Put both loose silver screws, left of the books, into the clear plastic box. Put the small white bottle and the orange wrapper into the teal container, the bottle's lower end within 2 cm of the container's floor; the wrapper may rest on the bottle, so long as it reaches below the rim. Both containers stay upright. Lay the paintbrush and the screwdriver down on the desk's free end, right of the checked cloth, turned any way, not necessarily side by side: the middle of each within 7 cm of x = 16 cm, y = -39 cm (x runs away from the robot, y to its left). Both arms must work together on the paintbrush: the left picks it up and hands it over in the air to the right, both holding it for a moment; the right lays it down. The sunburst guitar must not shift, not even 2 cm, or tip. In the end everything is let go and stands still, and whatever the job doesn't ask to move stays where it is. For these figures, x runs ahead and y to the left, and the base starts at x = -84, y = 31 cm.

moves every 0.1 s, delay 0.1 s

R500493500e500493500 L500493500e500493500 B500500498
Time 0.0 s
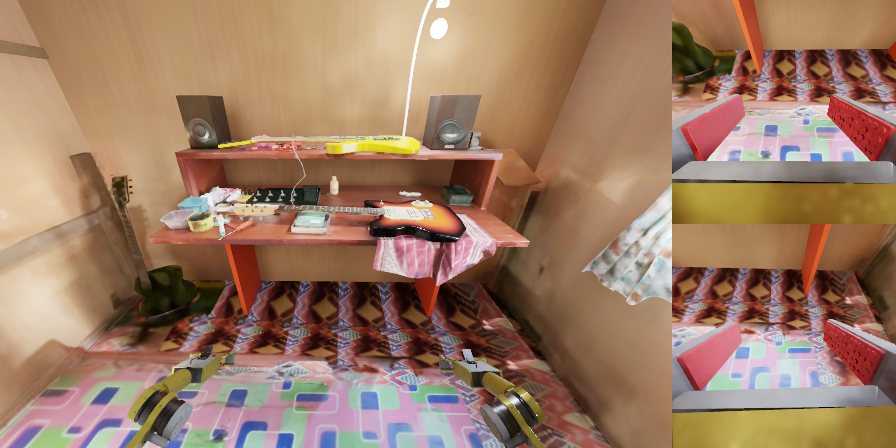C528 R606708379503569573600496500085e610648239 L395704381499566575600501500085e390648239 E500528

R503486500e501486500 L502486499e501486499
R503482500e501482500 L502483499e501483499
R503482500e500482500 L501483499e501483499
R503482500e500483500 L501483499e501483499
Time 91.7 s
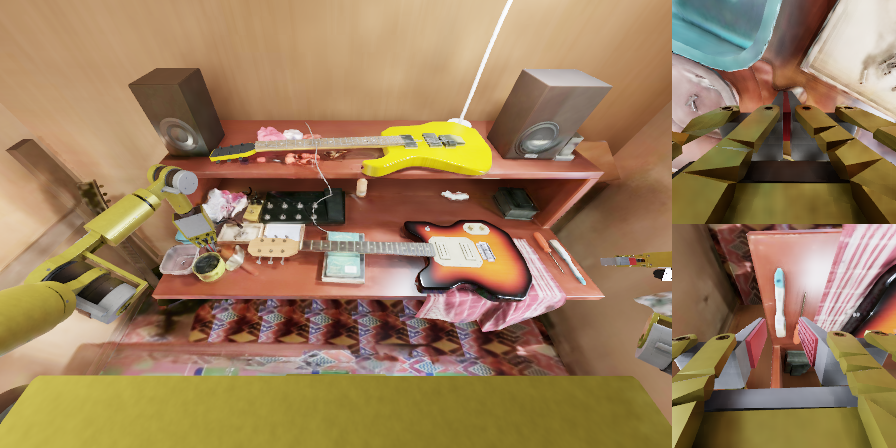C549 R719657346500587550400500501037e663606258 L381684378500600500590500544000e369598303 E500549

L503501502
L503501502
L503500502
L503500501
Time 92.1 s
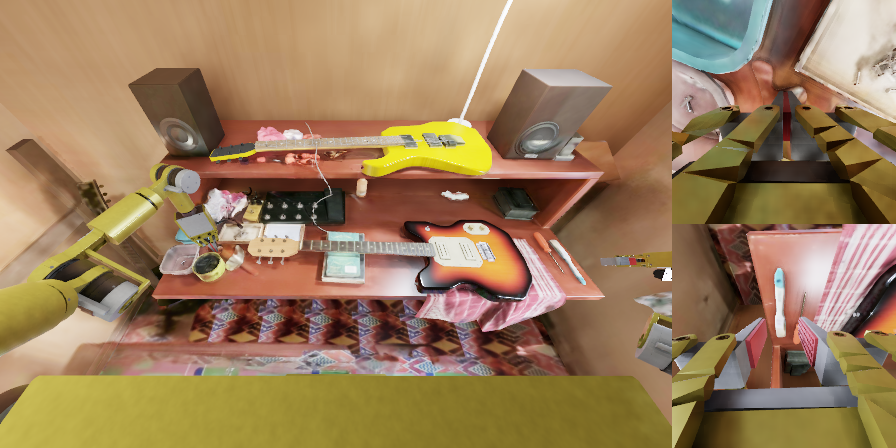C549 R719657346500587550400500501037e663606258 L382684379500600500590500544000e370598304 E500549

L502500501
L502500501
L502500501
L502501501
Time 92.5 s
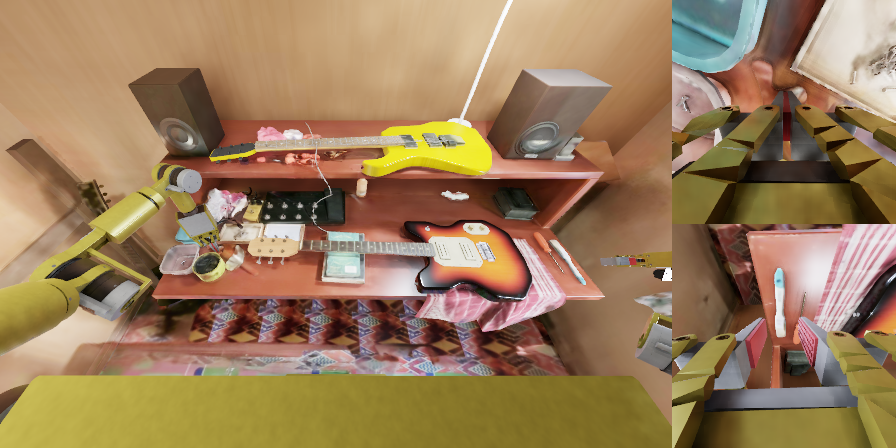C549 R719657346500587550400500501037e663606258 L383684379500600500590500544000e371598304 E500549

L502501501
L502500501
L502500501
L502501501
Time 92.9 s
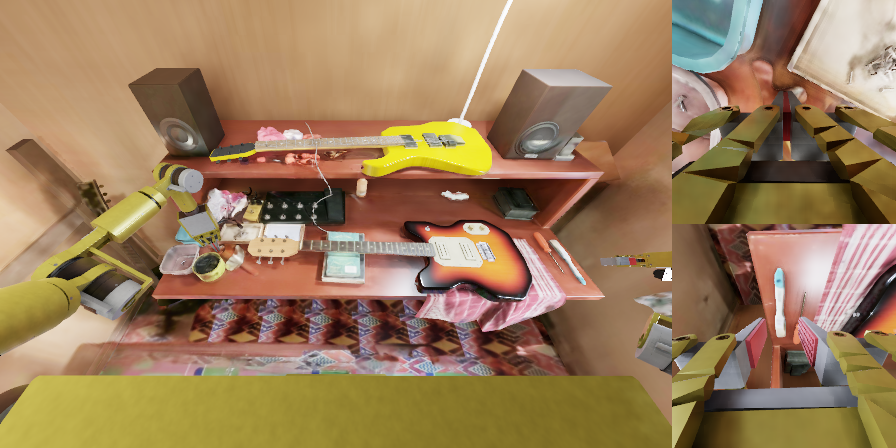C549 R719657346500587550400500501037e663606258 L384684379500600500590500544000e372597305 E500549

L502500501
L502500501
L502501501
hold
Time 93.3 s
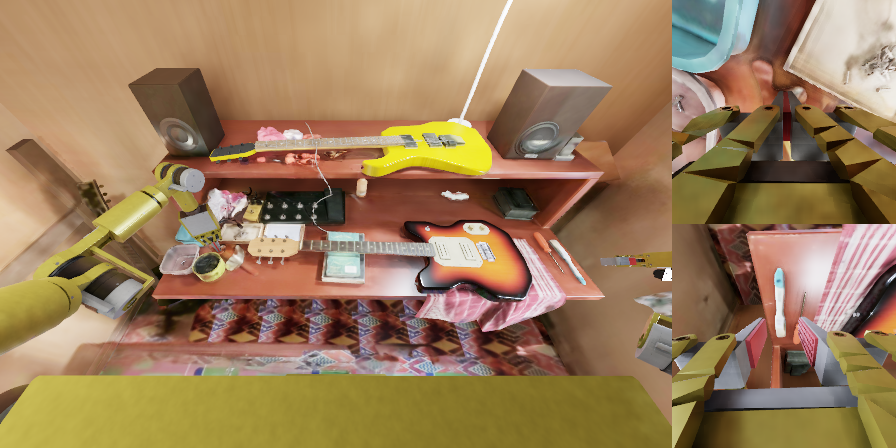C549 R719657346500587550400500501037e663606258 L385684380500600500590500544000e373597305 E500549

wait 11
L500498500
L500496500
L500492500500500500509
L500488500500500500509
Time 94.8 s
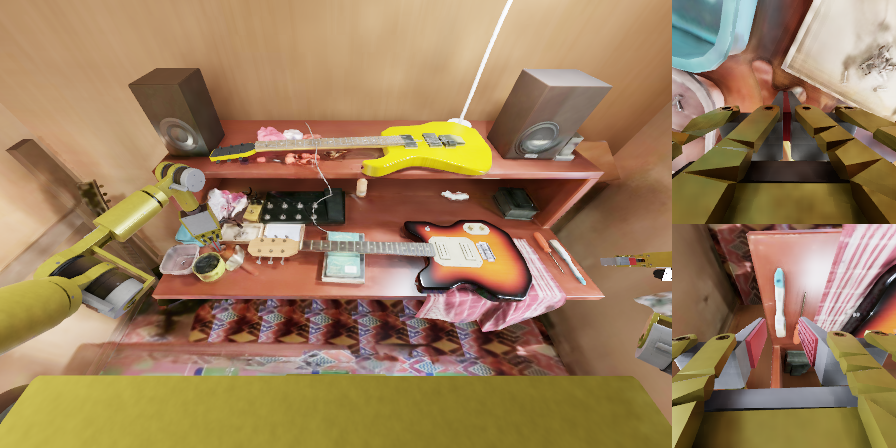C549 R719657346500587550400500501037e663606258 L385684380500600500590500544000e373597305 E500549

L500487501500500500517
L500487501500500500512
L500487501500500500517
L500487500500500500512
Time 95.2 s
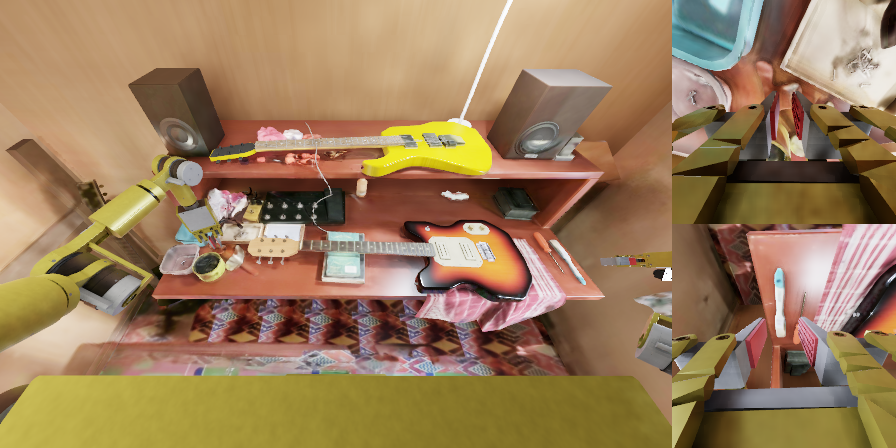C549 R719657346500587550400500501037e663606258 L386678380500600500590500544016e372595306 E500549

L500491500501500500511
L500495501501500500506
L499498500500500500540
L500499500500500500540
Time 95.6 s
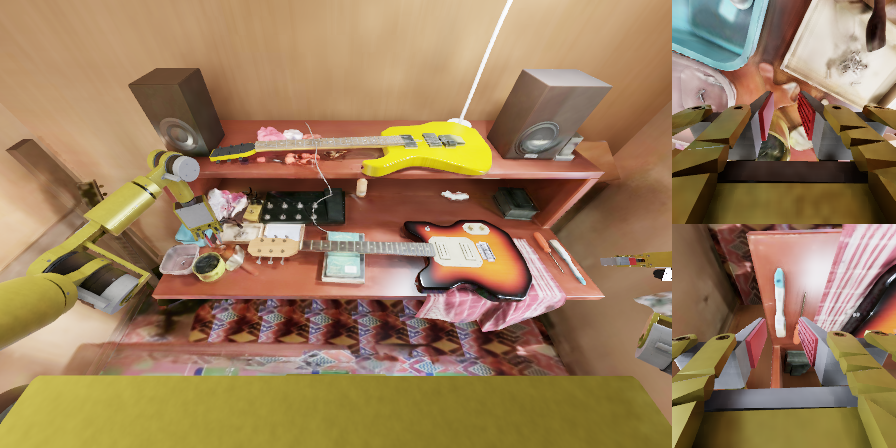C549 R719657346500587550400500501037e663606258 L386675380500600501590500544033e371595306 E500549

L500500500500500500530
L500500500500500500511
hold
hold
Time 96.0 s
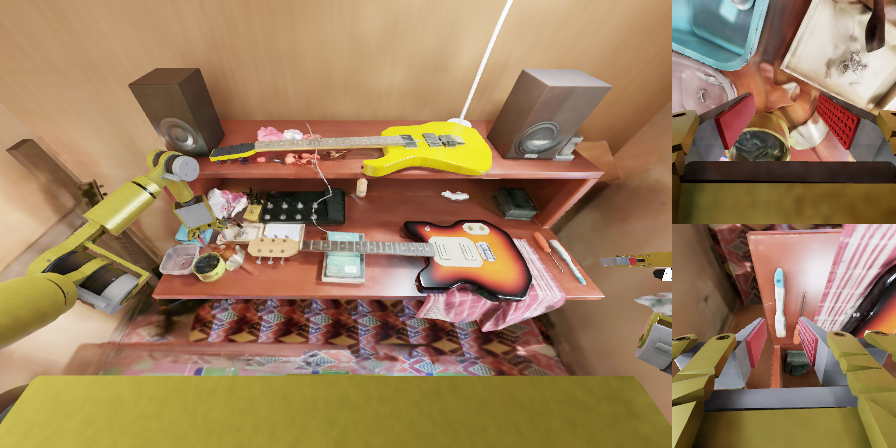C549 R719657346500587550400500501037e663606258 L386674380500600501590500544067e371595306 E500549

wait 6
L500504499
L499508498
L499515496499501500500
L498520495499502500500
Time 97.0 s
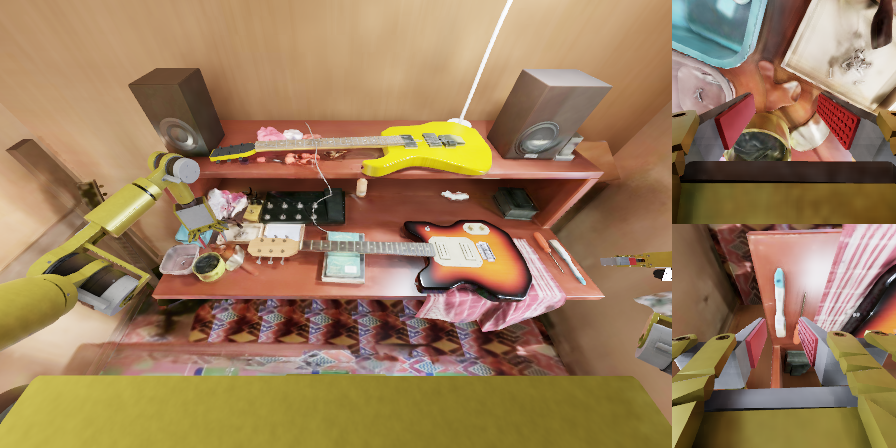C549 R719657346500587550400500501037e663606258 L386677379500600500590500544067e371596305 E500549

L499519496
L499517497
L500515498
L500513499
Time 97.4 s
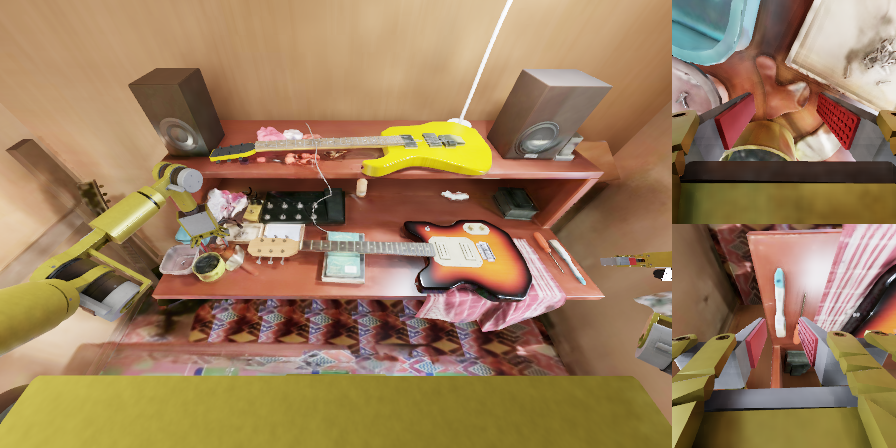C549 R719657346500587550400500501037e663606258 L385684378500600500590500543067e371598304 E500549

L500509499
L500506499
L500503500500501500495
L500501500500501500495
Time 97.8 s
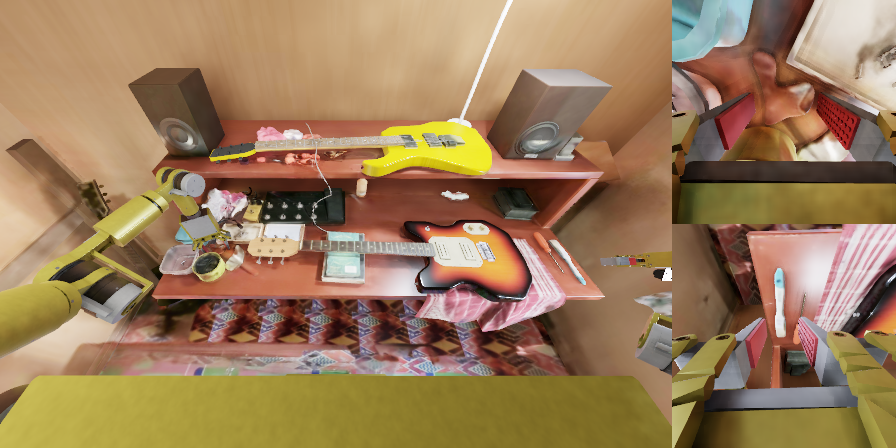C549 R719657346500587550400500501037e663606258 L385687378500600500590500543067e372599304 E500549

L500500500500500500495
L500500500500500500492
L500500500500500500492
L500500500500500500492
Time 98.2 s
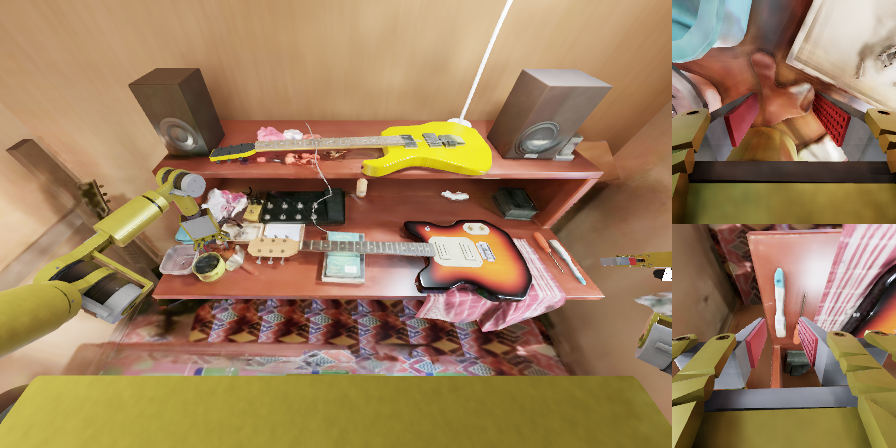C549 R719657346500587550400500501037e663606258 L385687378500600500591500542058e372599304 E500549

L500500500500500500492
L500500500500500500495
L500501500500500500492
L500501500500500500495
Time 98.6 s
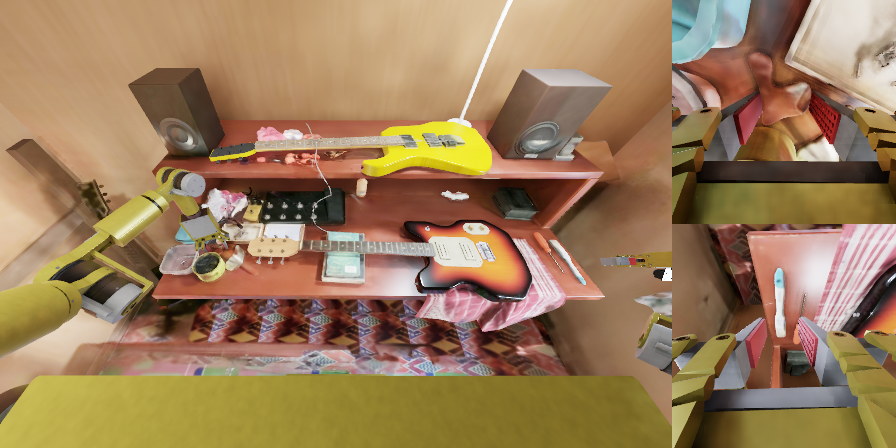C549 R719657346500587550400500501037e663606258 L385687378500600500591500542053e372599304 E500549

L500500500500500500495
L499500500500500500506
L499501500
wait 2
L501498500
L501495500
L503485501
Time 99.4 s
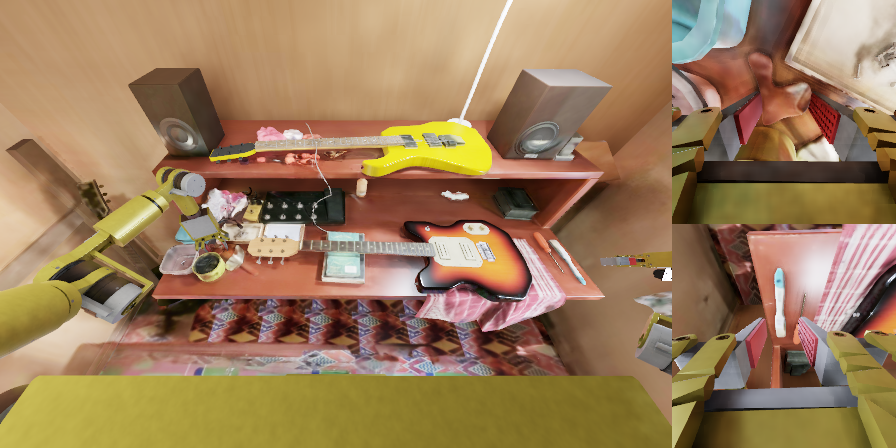C549 R719657346500587550400500501037e663606258 L385687378500600500591500542052e372599304 E500549

L506477501
L504465502
L502455502
L493461503503507500500
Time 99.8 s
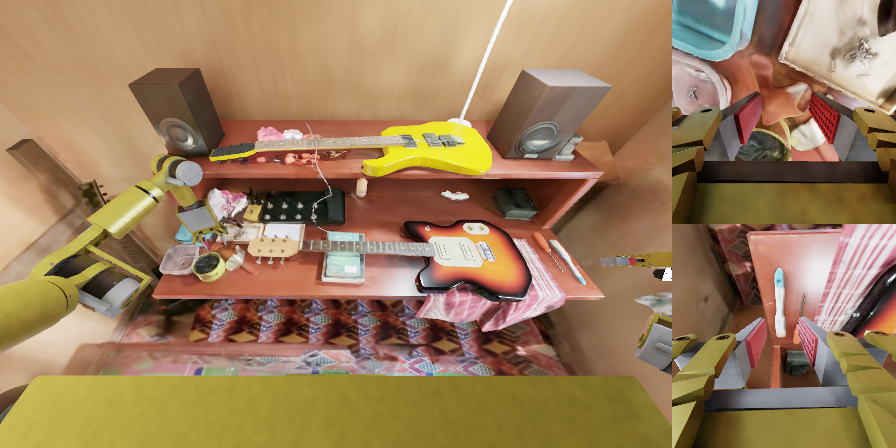C549 R719657346500587550400500501037e663606258 L387675378500600500591500542052e370596305 E500549

L485470504505513500500
L475482505509521500500
L467492506512528501500
L462497504511528502500
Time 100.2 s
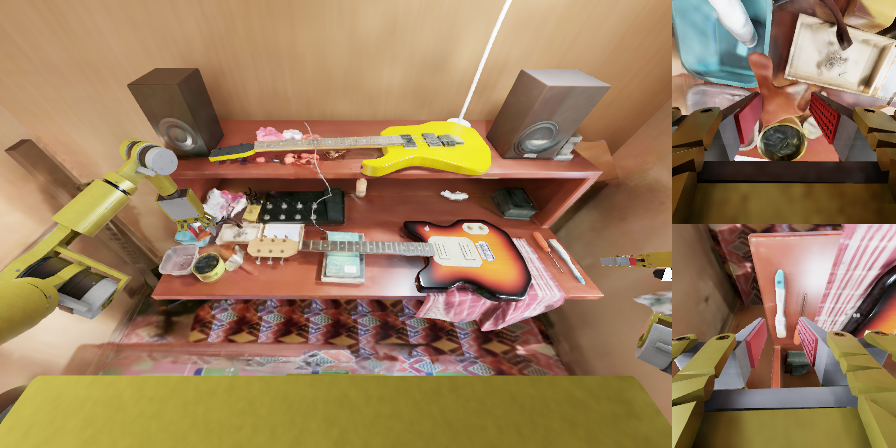C548 R719657348500587550400500500037e663607259 L379664381501599511599497516052e361594301 E500549

L462497505511527501500
L464501510508520501500
L465505514505513501500e490498492
L477505513503506500500e499498500
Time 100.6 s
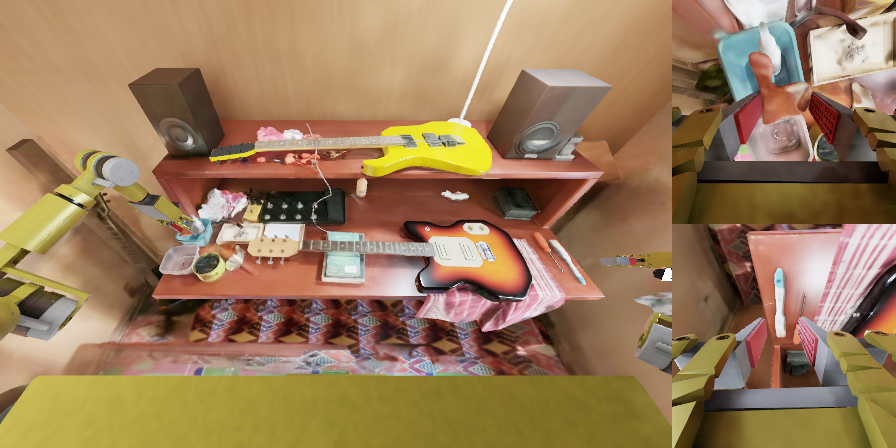C549 R719657346500587550400500501037e663606258 L363663384505597524598500479052e348594291 E500549

L487505509
L494502505
hold
hold
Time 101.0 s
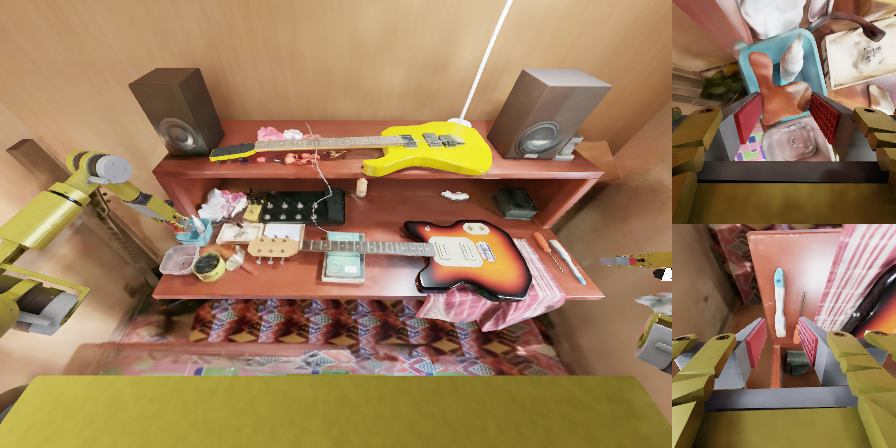C549 R719657346500587550400500501037e663606258 L358664388506597525597500476052e348593292 E500549

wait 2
L501505501500499500500
L502509502500497500500
L503516503500494500500
L504522505500493501500
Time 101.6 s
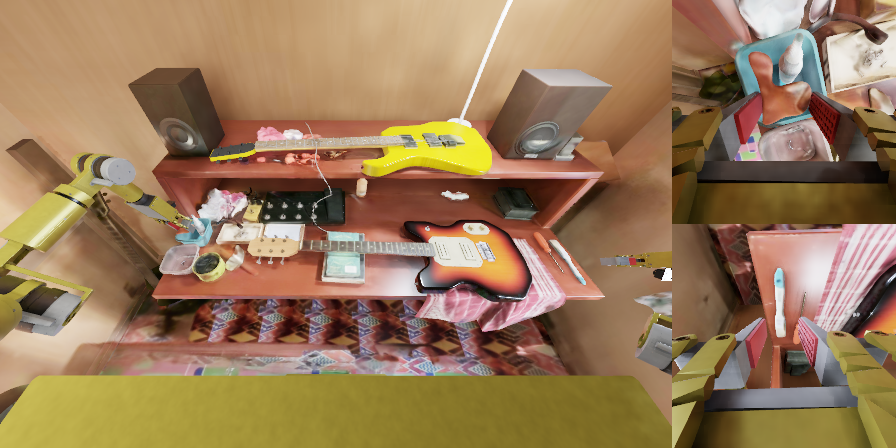C549 R719657346500587550400500501037e663606258 L359666389506596526598500478052e348594292 E500549

L503522503500496500500
L502520501500498500500
L500518499
L500516499
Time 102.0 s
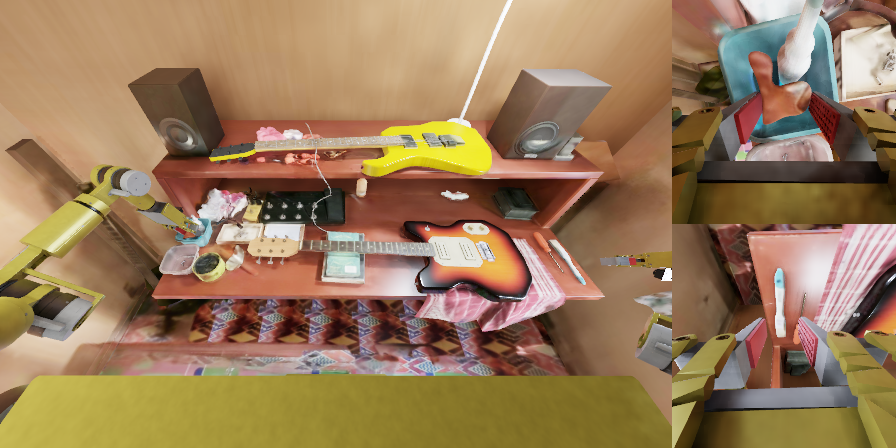C549 R719657346500587550400500501037e663606258 L360675390503596526599500486052e351598292 E500549

L500511499
L500507499
L500504500500500500514
L501501500500500500509
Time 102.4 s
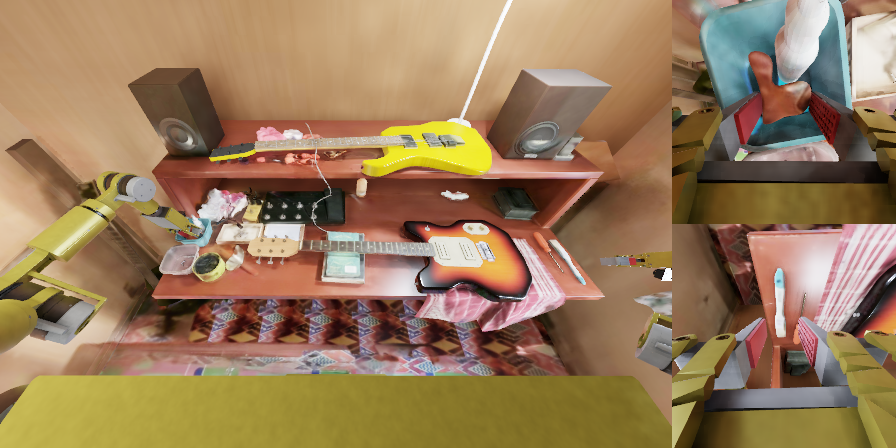C549 R719657346500587550400500501037e663606258 L360679390503596526599500486053e352599292 E500549

L500500500500500500506
hold
hold
hold
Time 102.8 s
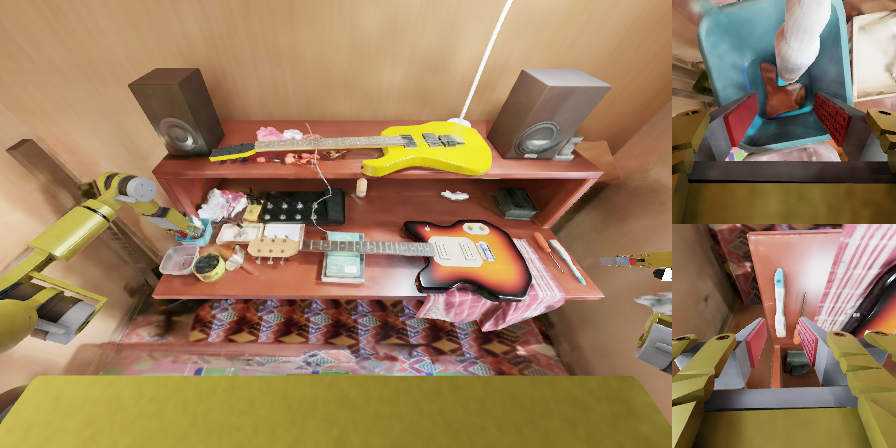C549 R719657346500587550400500501037e663606258 L360680390503596526599500486061e352599292 E500549

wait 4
L500496500
L501491500
L500481500
L500474500
L501468497
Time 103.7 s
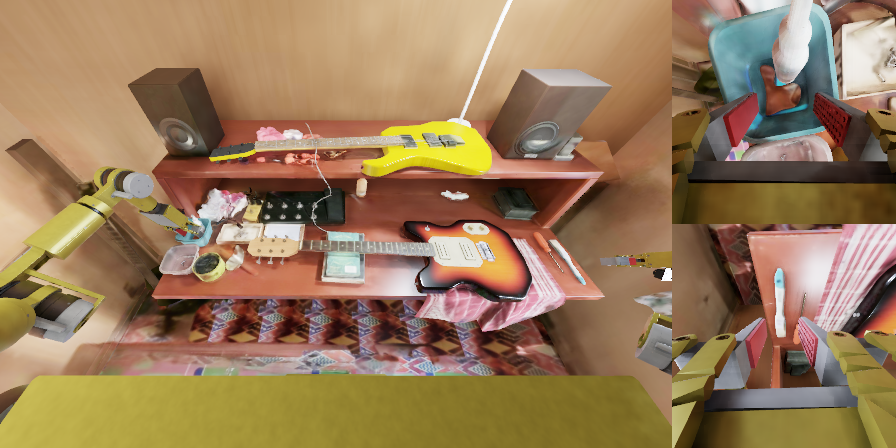C549 R719657346500587550400500501037e663606258 L360675390503597526599501485061e351598292 E500549

L503464493
L504463488
L505463484
L504474489
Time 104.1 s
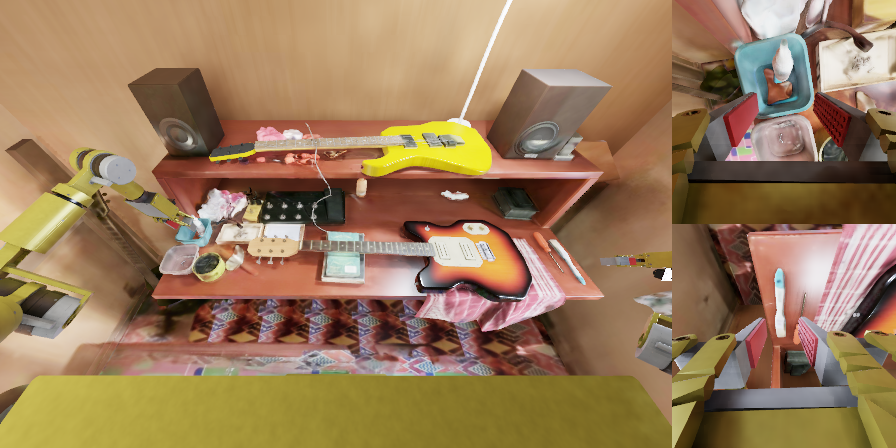C549 R719657346500587550400500501037e663606258 L362659385503597526599500485061e348595291 E500549

L502484494
L501493497
hold
hold
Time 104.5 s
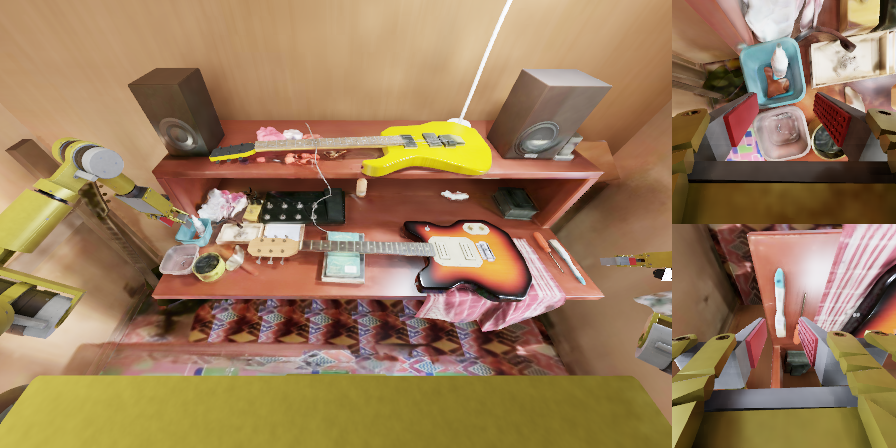C549 R719657346500587550400500501037e663606258 L363653383503596526599501485061e346593290 E500549

hold
hold
hold
hold
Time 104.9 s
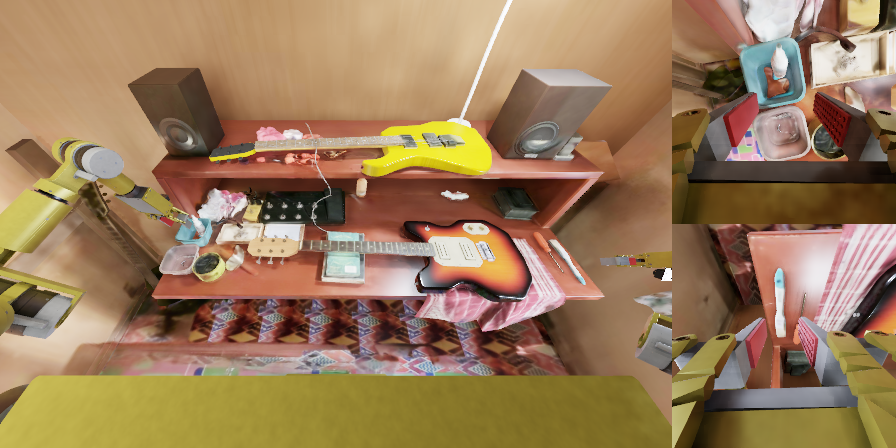C549 R719657346500587550400500501037e663606258 L363653383503596526599501485061e346593290 E500549

hold
hold
hold
hold
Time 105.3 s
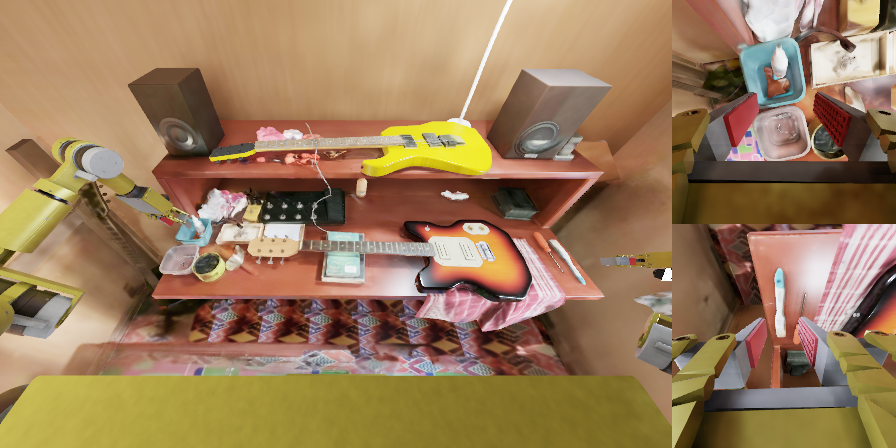C549 R719657346500587550400500501037e663606258 L363653383503596526599501485061e346593290 E500549

hold
hold
hold
hold
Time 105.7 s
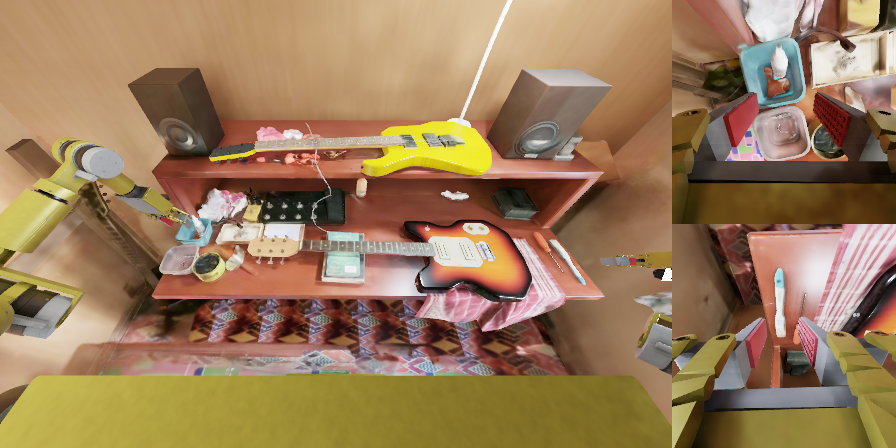C549 R719657346500587550400500501037e663606258 L363653383503596526599501485061e346593290 E500549

done
